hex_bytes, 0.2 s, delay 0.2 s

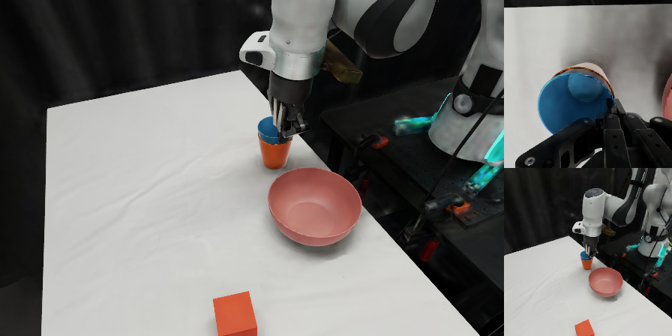R 65 417 540, -3 99 13, 41 13 -90, 3. Camera 522, 0 68 73, 100 0 0

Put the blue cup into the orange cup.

7FC7FD7FF8027F57FDFFF
